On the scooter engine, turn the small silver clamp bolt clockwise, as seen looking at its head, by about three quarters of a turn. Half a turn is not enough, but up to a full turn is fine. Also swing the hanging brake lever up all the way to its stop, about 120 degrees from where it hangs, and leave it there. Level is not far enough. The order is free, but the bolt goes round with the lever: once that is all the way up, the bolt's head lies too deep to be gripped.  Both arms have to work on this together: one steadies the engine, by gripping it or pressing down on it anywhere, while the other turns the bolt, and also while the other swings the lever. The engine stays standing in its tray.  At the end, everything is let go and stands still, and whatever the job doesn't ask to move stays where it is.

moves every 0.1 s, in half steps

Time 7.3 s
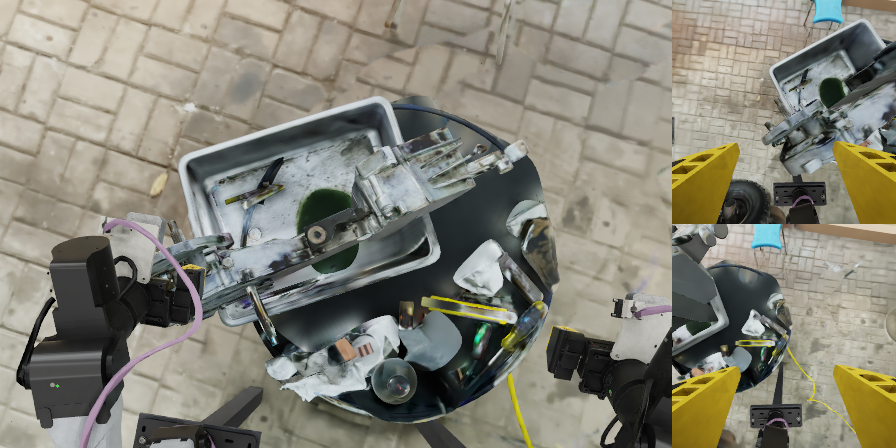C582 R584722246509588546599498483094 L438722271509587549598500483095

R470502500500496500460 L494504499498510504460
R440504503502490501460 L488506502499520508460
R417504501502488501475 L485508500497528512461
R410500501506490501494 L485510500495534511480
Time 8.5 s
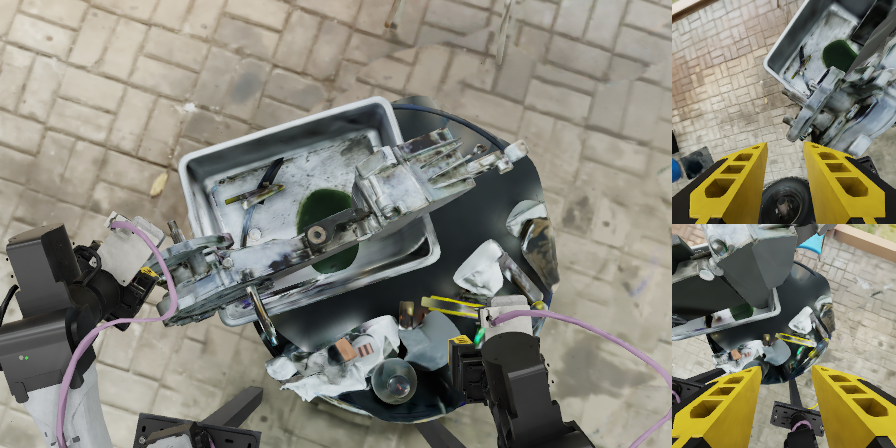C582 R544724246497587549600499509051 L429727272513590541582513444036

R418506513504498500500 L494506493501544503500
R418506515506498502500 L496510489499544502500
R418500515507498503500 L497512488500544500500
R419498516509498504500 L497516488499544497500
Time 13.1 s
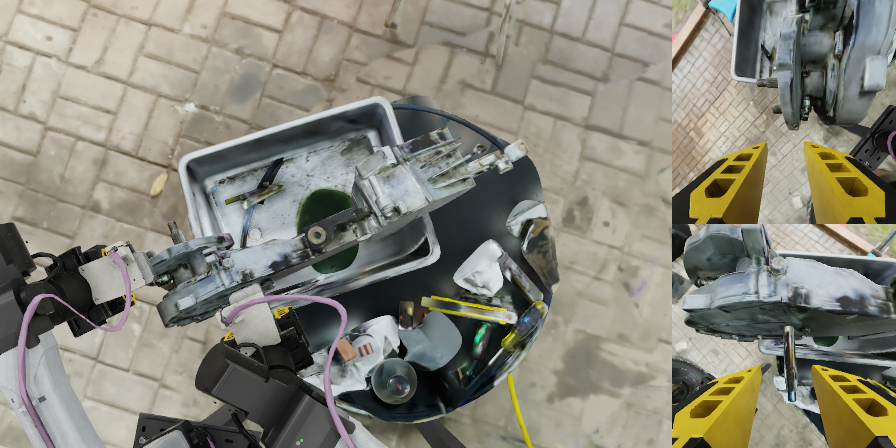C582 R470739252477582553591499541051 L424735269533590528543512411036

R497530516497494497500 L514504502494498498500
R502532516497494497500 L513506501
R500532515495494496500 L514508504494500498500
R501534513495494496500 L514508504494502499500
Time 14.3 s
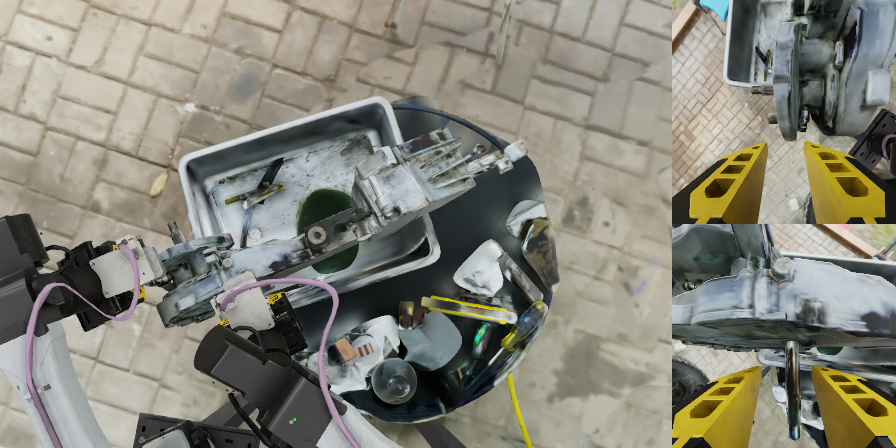C582 R468744257475581553590499543051 L427737269535590525543508410036

R509520499495498496500 L504500500
R506514501 L504500500
R504510500
R503504499
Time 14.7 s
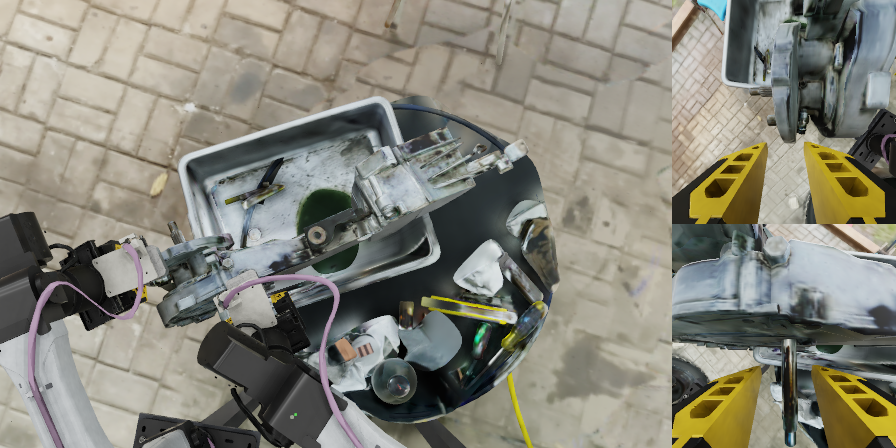C582 R469746257476582551590499544051 L428737269535591524542507410036

hold
hold
hold
R500498500500500500492 L503504499503502497500
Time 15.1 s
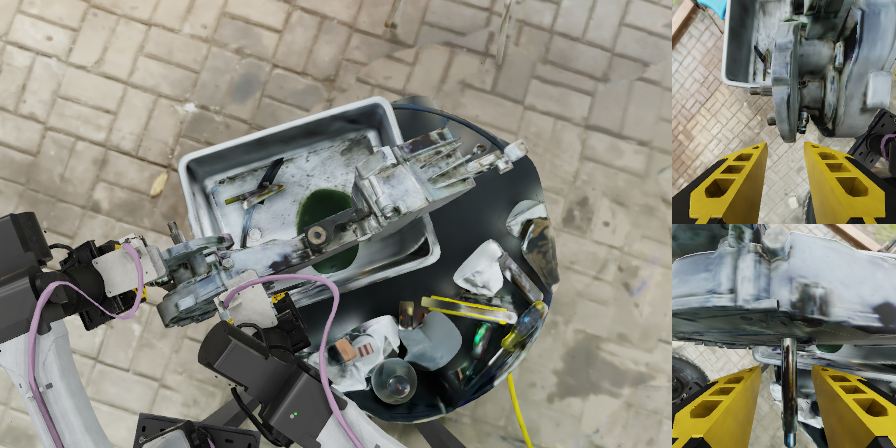C582 R469747257476583551590498544051 L427738269534591524543507410036

R500498500500500500492 L504512500505502493500
R500498500500500500484 L506512501505502493500
R500498500500500500484 L507508503500504496500
R500498500500500500484 L509500508496504498500
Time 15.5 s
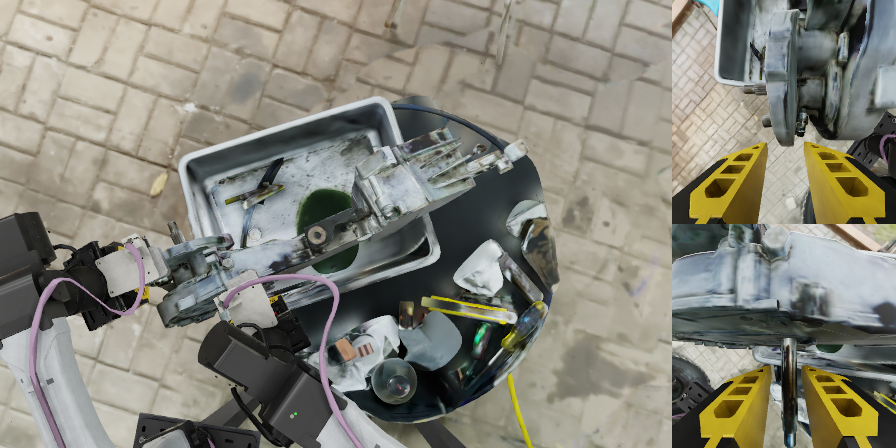C582 R469747257476583551590498544028 L428740269535591521542504410036

R500502500500500500484 L508502508494504498500
R500506500500500500485 L504504506496504498500
R498510499499500502488 L502502501
R496516498499498502490 L501500498498502499500
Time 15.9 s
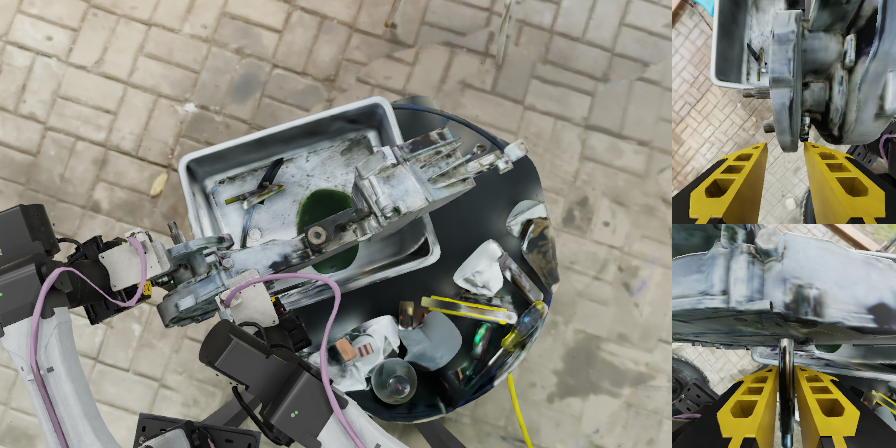C582 R470747257477583551590498544016 L428741270537591519541502409036

R494514498499498502494
R494514498500498500494
R494514498498498499494
R494514498
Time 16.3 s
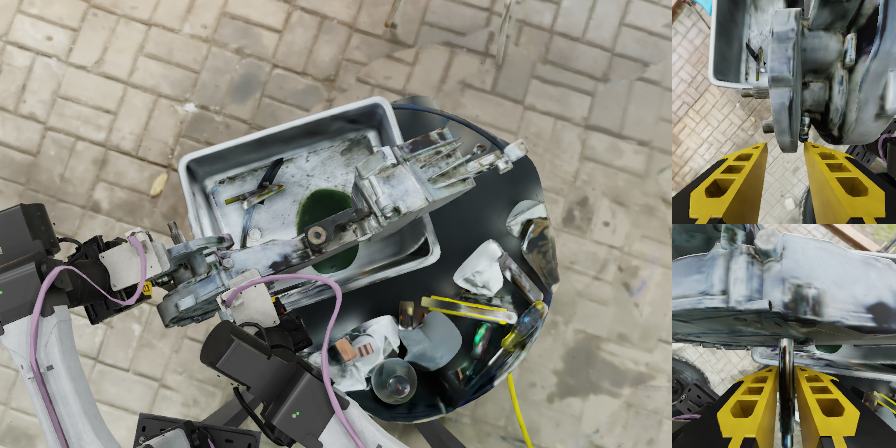C582 R470747257476582551590499544016 L429742270537591518541501409036

R494514498
R494514498
R494514498
R494514498
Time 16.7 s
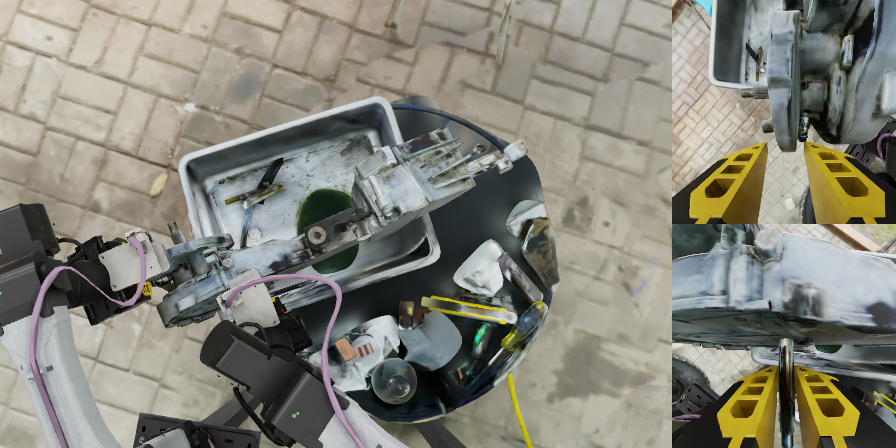C582 R470747257476582551590499544016 L429741270537591518541501409036

R494514498
R494514498
R498516495 L500504500
R499516491 L503508497498502499500
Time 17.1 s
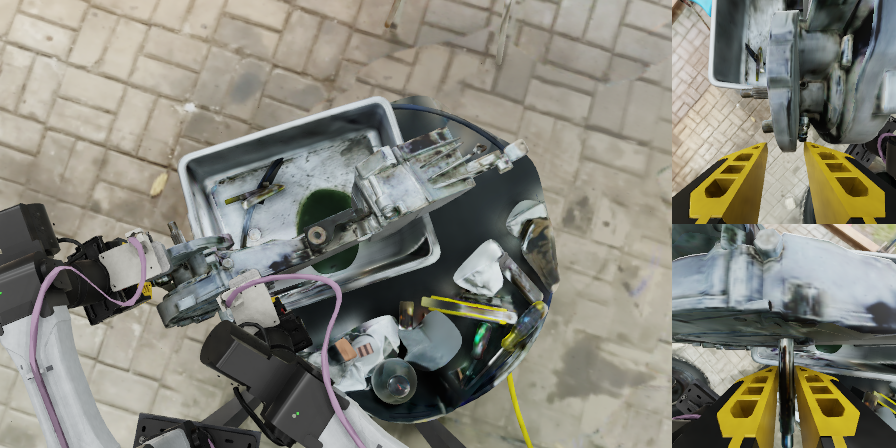C582 R470747257476582552590499543016 L429741270537591517541501409036

R501518487 L503512497496502498500
R502518486 L503518497494502498500
R503518488 L503518497494502498500
R505518489 L503516497494502498500
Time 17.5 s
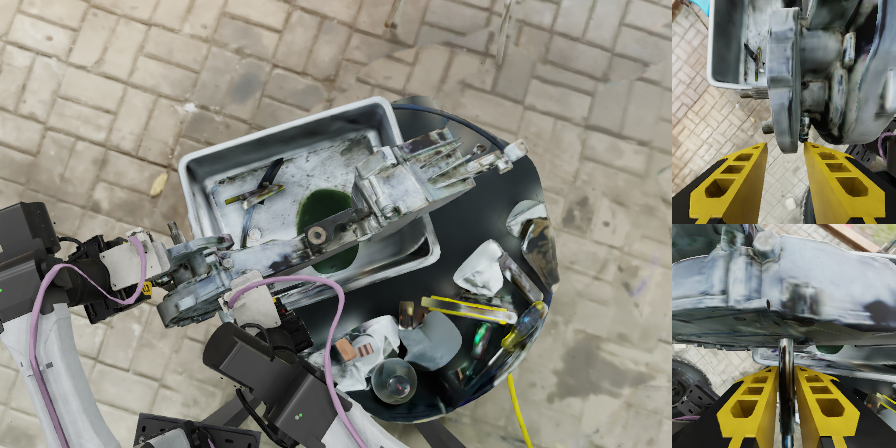C582 R470747257475582552590500543016 L429742270537591517540500408036

R505518489 L502512496
R505518489498498495490 L502512496
R505518489496498494490 L502510494
R505518489496498494490 L502510494
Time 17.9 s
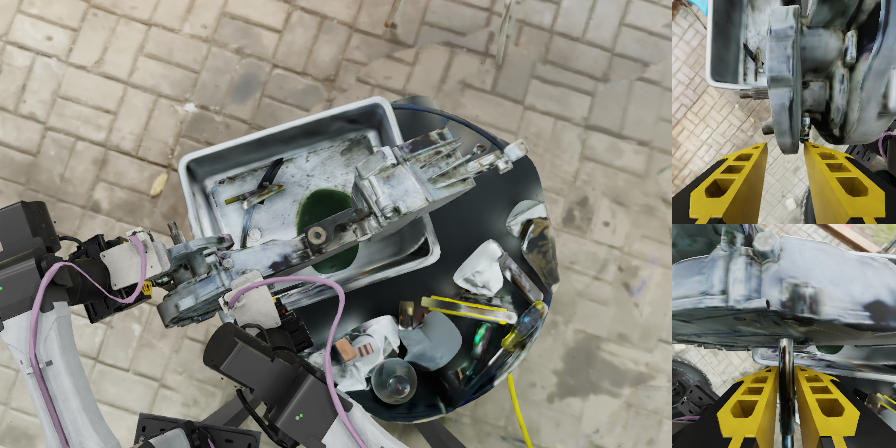C582 R470747257475581553590500543016 L429742270538591516539500408036

R505518489496498494490 L502510494
R505518489496498494490 L502510496
R505518489496498494490 L503498493505498498500
R505518489496498494490 L502486490516496498500
R505518489496498494490 L505488493509496499500
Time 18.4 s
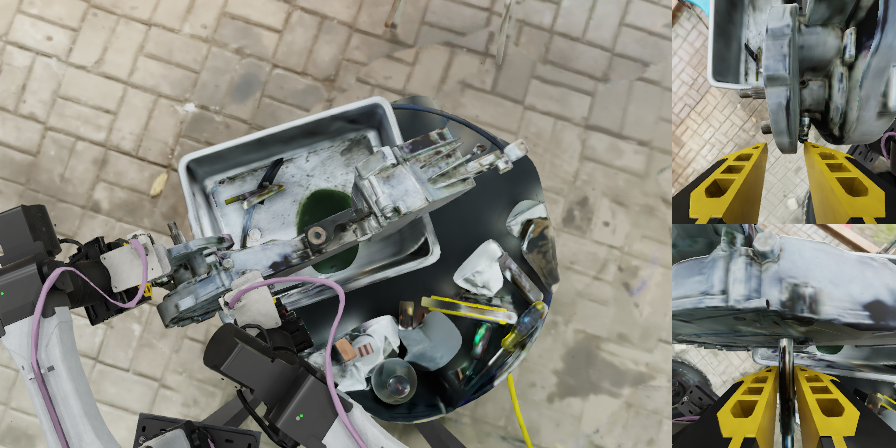C582 R470747257475581553590500543016 L429742269537591518539502408036

R505518489496498494490 L508492497498498499500
R504518491496498494490 L505496504
R504518491496498494490 L502498505496498498500
R505518489496498494490 L500498504
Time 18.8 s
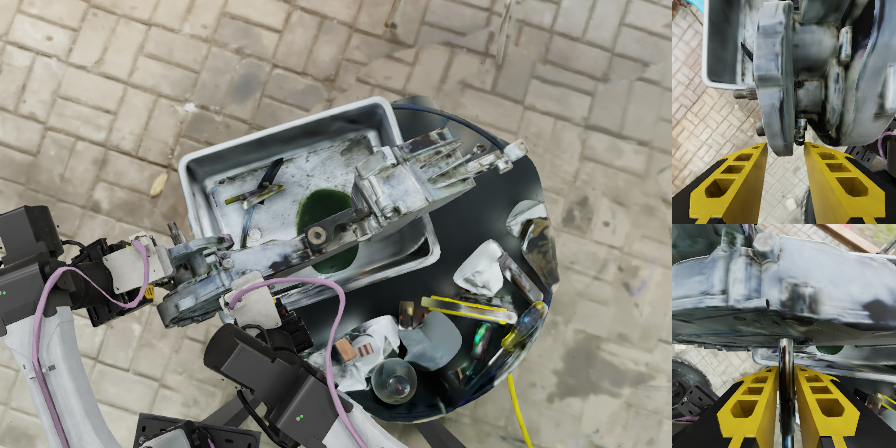C582 R470747257475581553590500543016 L429743269538591516539500408036

R505518489496498494490 L500496504498498499500
R504518491496498494490 L500494504
R504518491494498493490 L500494504
R504518491494498493490 L499492506
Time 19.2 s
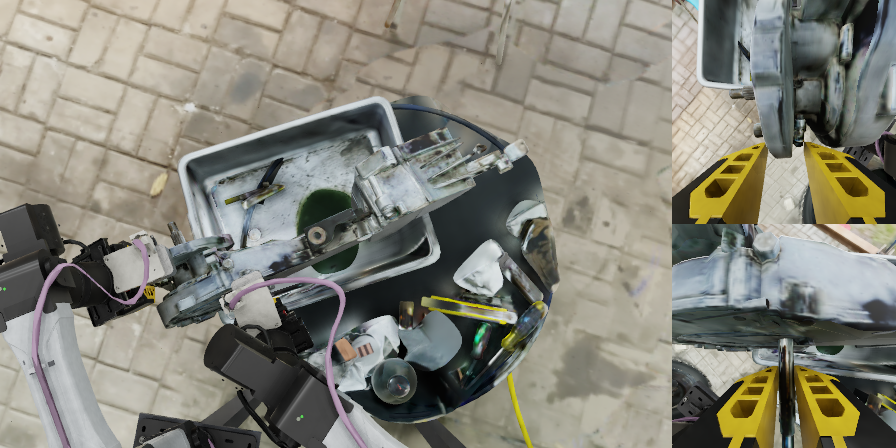C582 R470747257475581553590500543016 L429744269538591514539498408036

R505518489494498493490 L499490506
R504518491494498493490 L499490506
R504518491494498493490 L498492506
R505518489494498493490 L498498504
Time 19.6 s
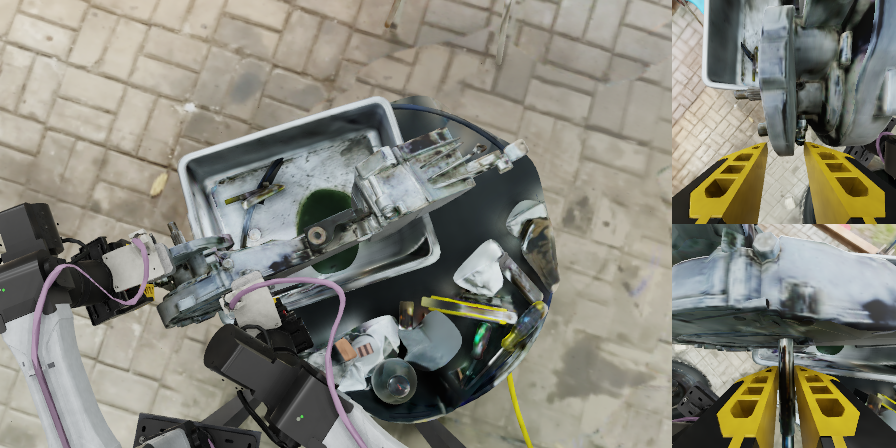C582 R470747257475581553590500543016 L429743269538591515539499408036

R504518491494498493490
R504518491494498493490
R504518491494498493490
R504518491494498493490 L499500502
R504518491494498493490 L497500503
R504518491494498493490 L495504507
R504518491494498493490 L494508508501500503500
R504518491494498493490 L493510510
R504518491494498493490 L493510512
R504518491494498493490 L493510510
R504518491494498493490 L493510510
R504518491494498493490 L494510508
R504518491494498493490 L494510508
R504518491494498493490 L494510508
R504518491496498494490 L494510508
R504516491496498494490 L494510508
R504516491496498494490 L494510508
R504516491496498494490 L487518525505502504500
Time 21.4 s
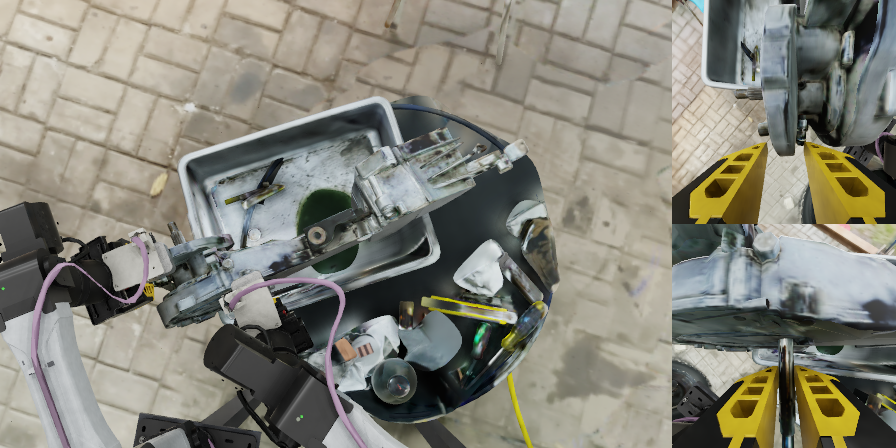C582 R470747257475581553590500543016 L429743269538591515540499408036

R504516491496498494490 L481524544509502508500
R504516491496498494490 L477530553513502510500
R504516491496498494490 L474534561517502512500
R504516491496498494490 L473538563514502513500
